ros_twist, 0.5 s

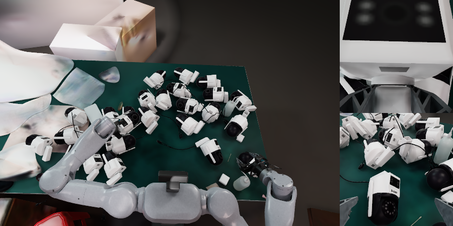R 256 -396 322, 76 33 -56, 40 -92 0, 82. L 431 357 231, 41 2 -91, -64 -70 -31, 30. Camera -112 27 1341, 53 -1 -85, 3 -100 3

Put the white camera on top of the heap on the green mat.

right_twist: {linear: {x: 0.000, y: 0.000, z: 0.000}, angular: {x: 0.00, y: 0.00, z: 0.00}}
right_gripper: {position: 0.082}
left_twist: {linear: {x: -0.174, y: -0.157, z: -0.055}, angular: {x: -0.10, y: 0.55, z: -0.56}}
left_gripper: {position: 0.000}
